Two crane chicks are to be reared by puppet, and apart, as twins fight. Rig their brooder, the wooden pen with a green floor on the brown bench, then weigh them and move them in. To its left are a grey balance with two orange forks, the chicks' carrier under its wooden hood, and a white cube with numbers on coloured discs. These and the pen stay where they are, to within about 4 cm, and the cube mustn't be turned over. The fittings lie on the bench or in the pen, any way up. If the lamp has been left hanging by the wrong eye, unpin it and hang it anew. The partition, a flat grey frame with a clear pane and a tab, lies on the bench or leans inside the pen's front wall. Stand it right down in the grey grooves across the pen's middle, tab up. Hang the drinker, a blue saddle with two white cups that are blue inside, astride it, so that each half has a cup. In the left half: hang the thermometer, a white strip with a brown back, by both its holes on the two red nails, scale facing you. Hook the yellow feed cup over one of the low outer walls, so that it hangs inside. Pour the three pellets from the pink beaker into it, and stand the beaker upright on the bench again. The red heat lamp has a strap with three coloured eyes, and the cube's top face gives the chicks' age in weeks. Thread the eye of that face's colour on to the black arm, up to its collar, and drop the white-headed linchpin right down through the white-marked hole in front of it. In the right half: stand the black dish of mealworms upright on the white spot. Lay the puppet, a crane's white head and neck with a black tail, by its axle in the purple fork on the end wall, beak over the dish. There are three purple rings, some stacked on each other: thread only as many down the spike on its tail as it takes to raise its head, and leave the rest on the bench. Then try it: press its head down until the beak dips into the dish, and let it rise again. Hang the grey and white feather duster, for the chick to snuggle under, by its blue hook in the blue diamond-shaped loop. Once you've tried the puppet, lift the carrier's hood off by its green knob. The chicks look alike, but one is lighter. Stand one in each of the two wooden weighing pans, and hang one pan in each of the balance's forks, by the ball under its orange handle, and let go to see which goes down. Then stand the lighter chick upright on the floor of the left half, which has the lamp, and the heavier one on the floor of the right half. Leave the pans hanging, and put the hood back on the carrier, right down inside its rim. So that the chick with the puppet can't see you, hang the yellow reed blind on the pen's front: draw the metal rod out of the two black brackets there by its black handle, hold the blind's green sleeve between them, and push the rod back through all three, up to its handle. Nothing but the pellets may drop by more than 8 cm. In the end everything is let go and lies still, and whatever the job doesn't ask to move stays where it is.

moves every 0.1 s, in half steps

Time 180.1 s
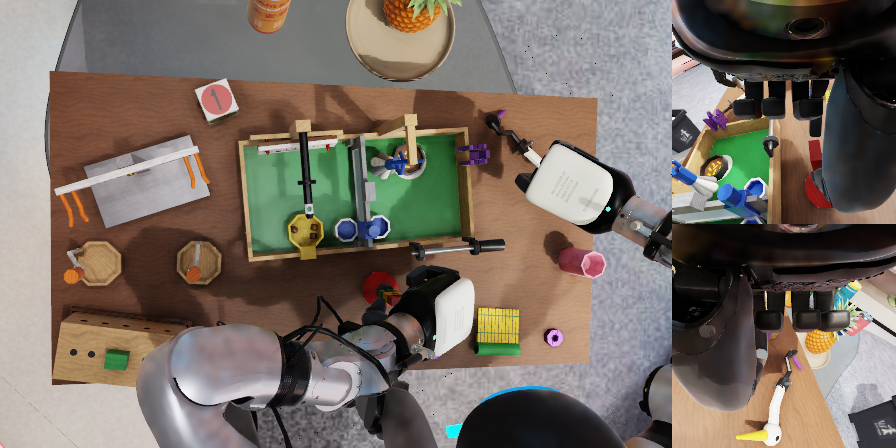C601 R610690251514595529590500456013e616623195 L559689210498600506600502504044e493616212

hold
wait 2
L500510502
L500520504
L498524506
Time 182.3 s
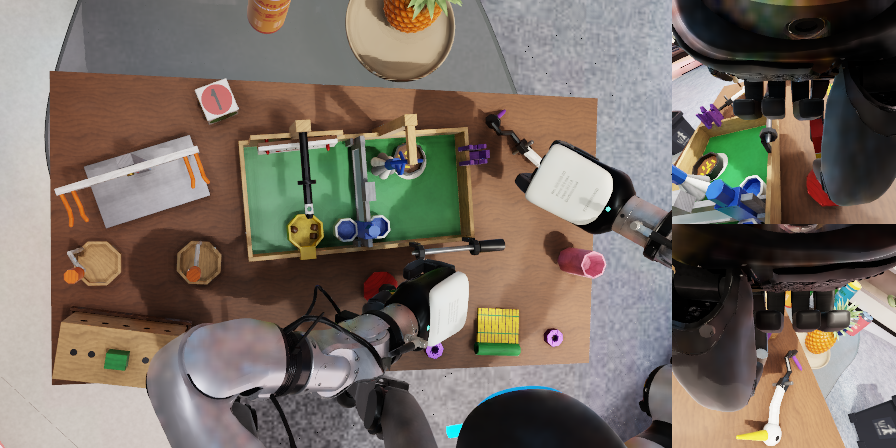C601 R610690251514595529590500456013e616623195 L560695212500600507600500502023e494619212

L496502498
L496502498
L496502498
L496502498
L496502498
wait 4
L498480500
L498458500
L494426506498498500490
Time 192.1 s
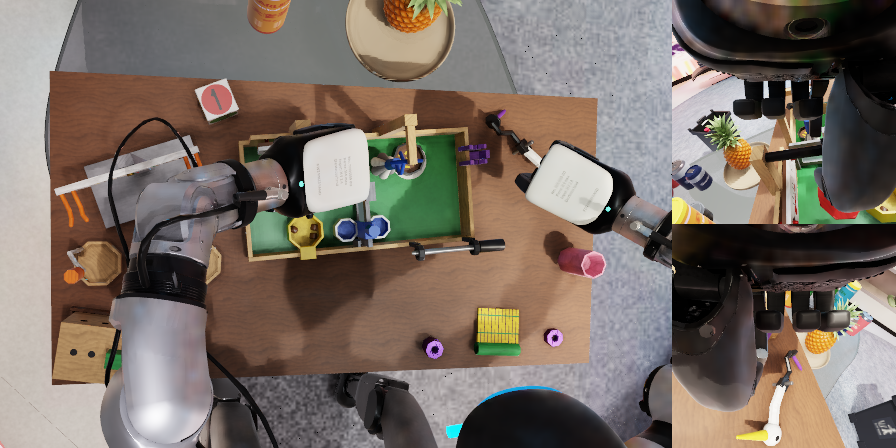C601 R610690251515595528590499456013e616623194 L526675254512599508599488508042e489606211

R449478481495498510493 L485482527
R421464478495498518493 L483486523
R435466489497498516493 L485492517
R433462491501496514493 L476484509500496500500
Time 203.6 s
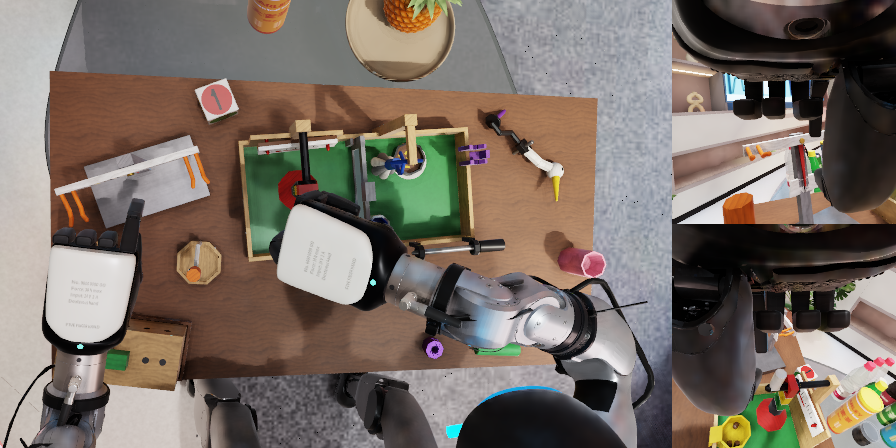C601 R524660236488595529595520475023e596632208 L474675240520572567518430570043e465613174

R572426544497534512500
R581422550495536514500
R578438546493534512500
R570452543493530510500
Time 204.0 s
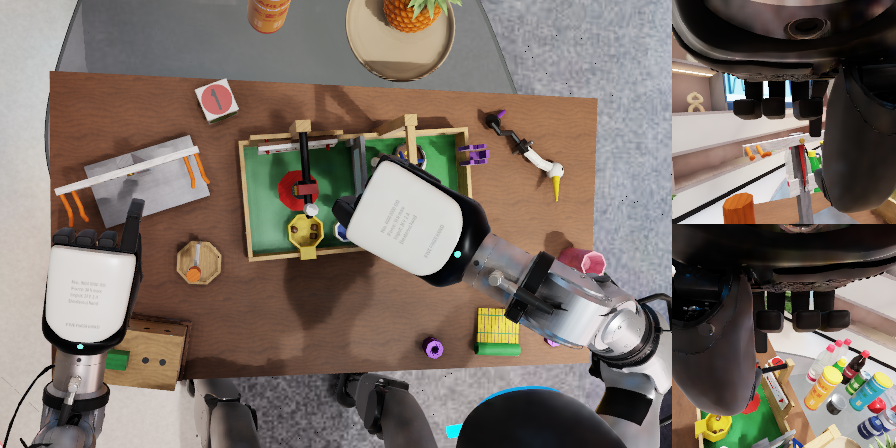C601 R538649244487595528586524456023e604627205 L474675240520572567518430570043e465613174

R568462541492528508500
R548476530496520504500
R550486530494518504500
R560492535494522504500
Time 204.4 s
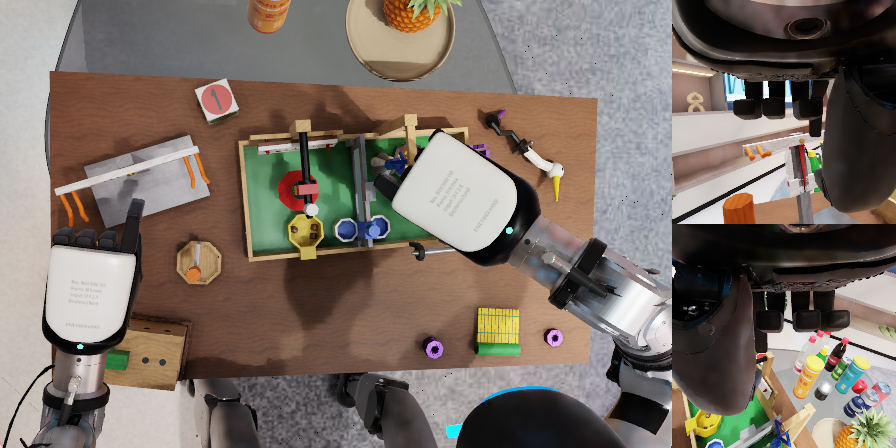C601 R547645249488596526580525445023e608625203 L474675240520572567518430570043e465613174

R576490544492528504500
R552492531494520502500
R552504529494518502500
R564514531494522500500
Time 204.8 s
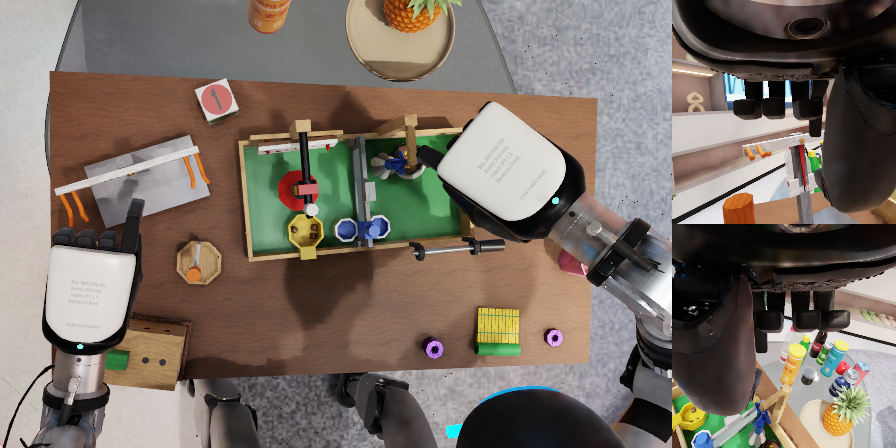C601 R557645254491597524572523435023e610623201 L474675240520572567518430570043e465613174

R576518538492526500500
R551512527496518500500
R553522525496520500500
R561532527496524498500
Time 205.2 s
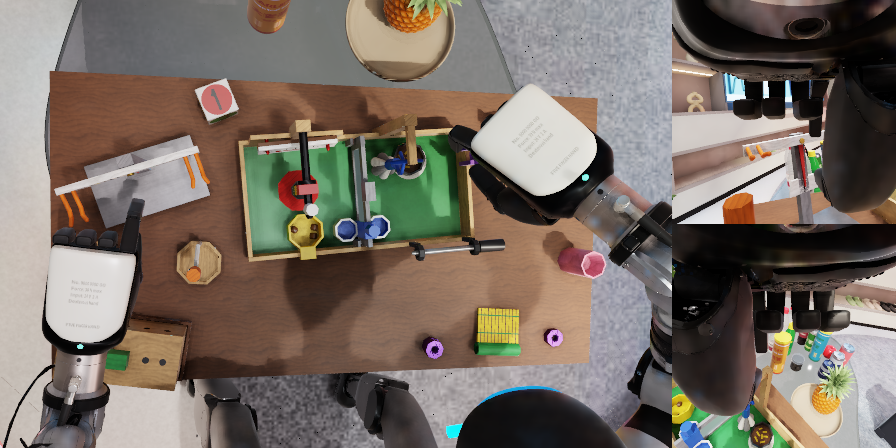C601 R566649258493598520565520426023e613623199 L474675240520572567518430570043e465613174

R576540532496530498500
R553526525498522498500
R553530521500522498509e507514488
R557540523500526496509
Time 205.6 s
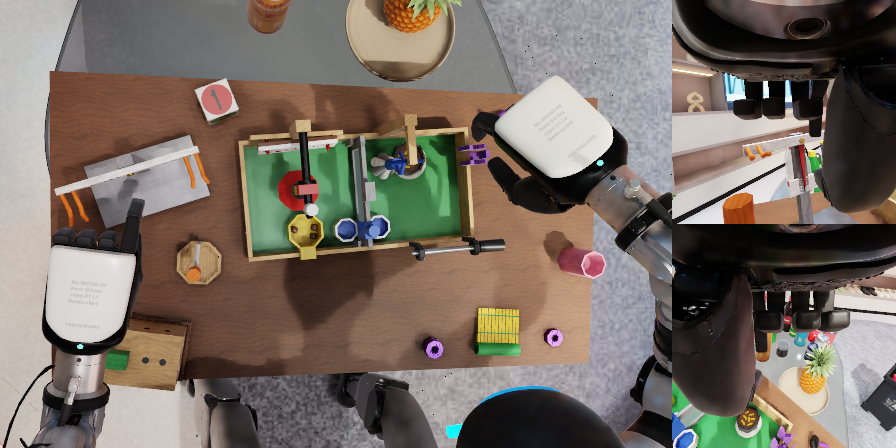C601 R575656261497598517555517418027e614625196 L474675240520572567518430570043e465613174

R567548525500532496507
R549526522504524498505
R551530519504526496508
R557540519504530496508
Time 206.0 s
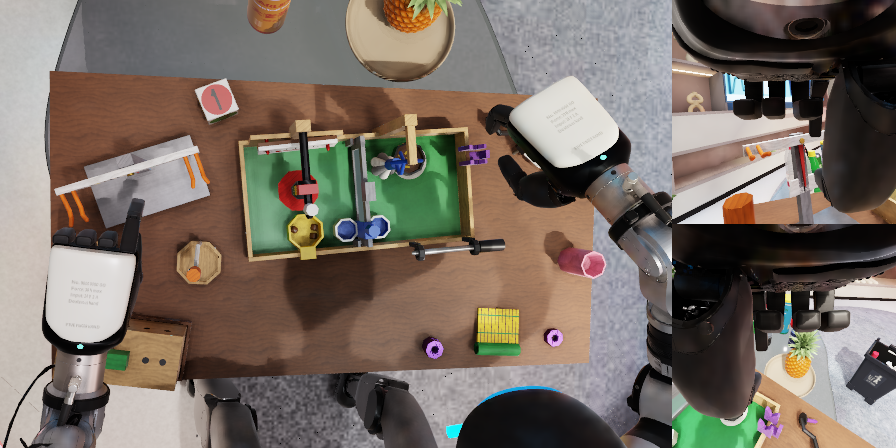C601 R582664263500599516542515411031e616628193 L474675240520572567518430570043e465613174

R559544517504532496506
R563544517506534496505
R565546517508538496505
R555534515508532494500
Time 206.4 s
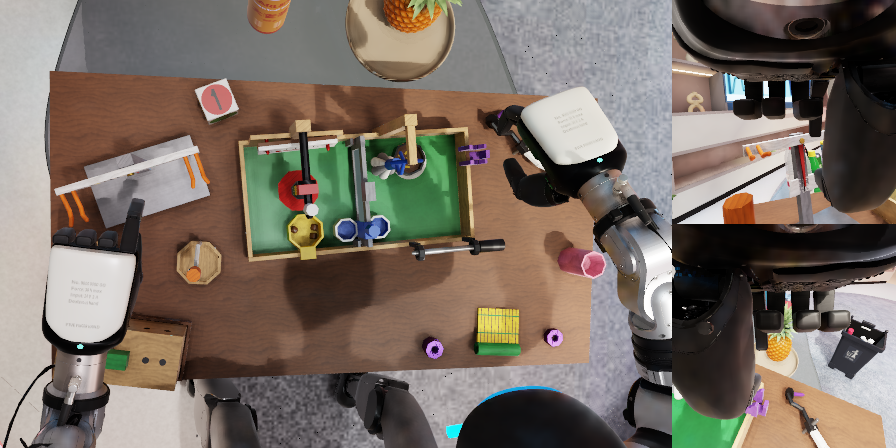C601 R590675263503599515524514404033e616631189 L474675240520572567518430570043e465613174

R557532515508536494500
R557540515508540496500
R563550511508546496500
R563548509510548496500
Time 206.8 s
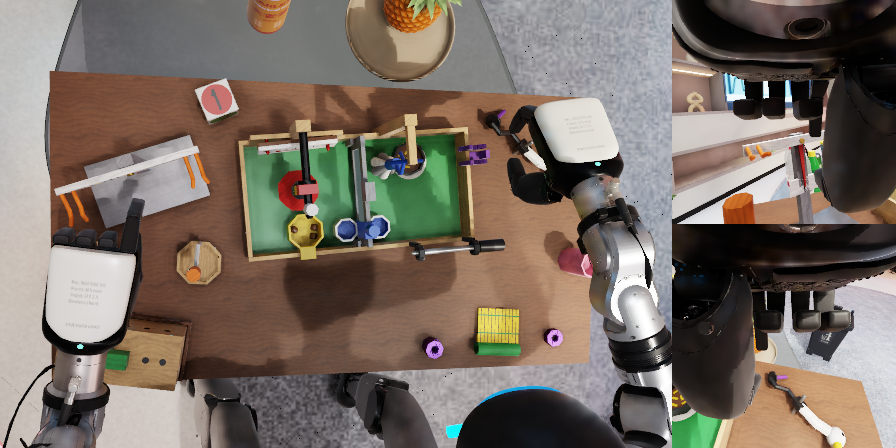C601 R598684264506599515500515401033e615636187 L474675240520572567518430570043e465613174

R562544507510548496500
R562542503510546494500
R562538501510546494500
R564538499508546494500
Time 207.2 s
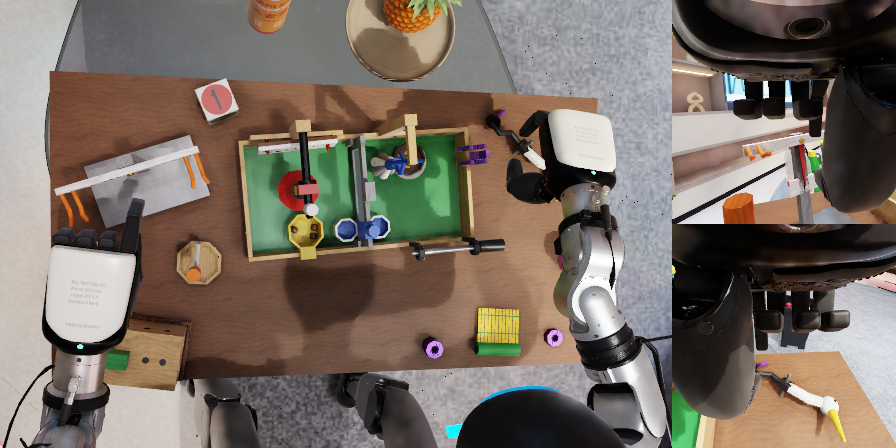C601 R604692264508598517473518406033e611642187 L474675240520572567518430570043e465613174

R562536497508546494500
R562534495508546494500
R558528495508546494500
R554524493508542494500
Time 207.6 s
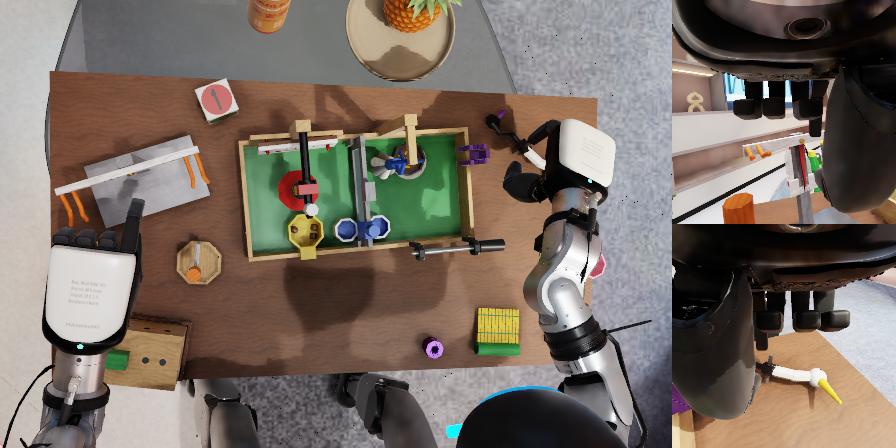C601 R610700263509598516447519417033e605647187 L474675240520572567518430570043e465613174

R548510498507530490500
R538508500505516488500
R530508504503508488500
R524510505501504490500
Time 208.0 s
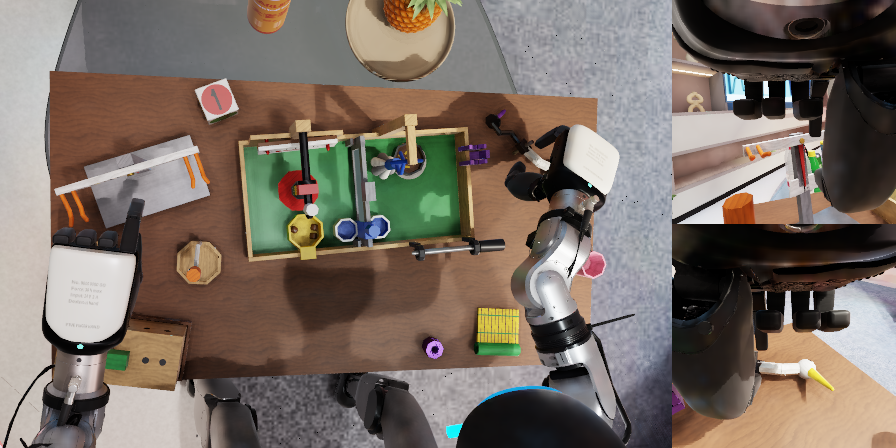C601 R614703263512598517437521425033e602650188 L474675240520572567518430570043e465613174

R520510505501502490500
R516510503502500492500
R514512503502500492500
R514510503502500492500
